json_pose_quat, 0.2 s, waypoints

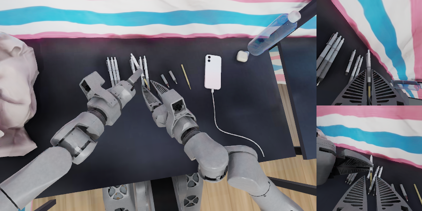R 456 35 101, 76 31 -58, 38 -93 0, 25. L 510 64 95, 65 -54 -53, 22 -53 82, 9. Base. Camera 259 126 779, 18 -17 -97, -13 -98 14
{"right": {"position": [0.456, 0.035, 0.101], "rotation": [0.089, -0.872, -0.170, -0.451], "gripper": 0.025}, "left": {"position": [0.510, 0.064, 0.095], "rotation": [0.408, 0.834, 0.259, 0.265], "gripper": 0.009}, "base": [0.000, 0.000, 0.000]}

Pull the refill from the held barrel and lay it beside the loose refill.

{"right": {"position": [0.460, 0.036, 0.098], "rotation": [0.089, -0.872, -0.170, -0.450], "gripper": 0.024}, "left": {"rotation": [0.409, 0.834, 0.259, 0.266], "gripper": 0.000}}
